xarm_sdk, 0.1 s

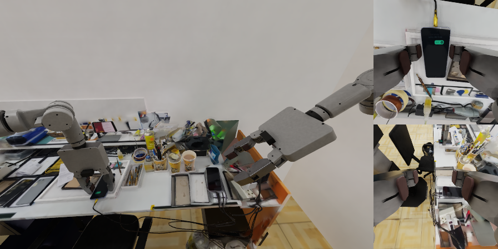R 390 -169 264, -1 71 -70, 100 1 0, 101. L 468 451 19, -1 0 -100, -13 99 0, 87. Base. Camera 53 1 635, 87 1 -49, 0 -100 -1
right.set_servo_cartesian([390.4, -169.0, 263.8, -179.7, -45.5, 90.3])
right.set_gripper_position(850)
left.set_servo_cartesian([467.7, 450.7, 19.4, -179.8, -0.3, -172.6])
left.set_gripper_position(722)
base.move(0.0, 0.0, 0.0)

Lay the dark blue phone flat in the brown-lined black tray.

right.set_servo_cartesian([390.3, -169.1, 263.6, -179.5, -45.5, 90.1])
left.set_servo_cartesian([468.0, 450.7, 18.9, -179.8, -0.3, -172.6])
left.set_gripper_position(717)
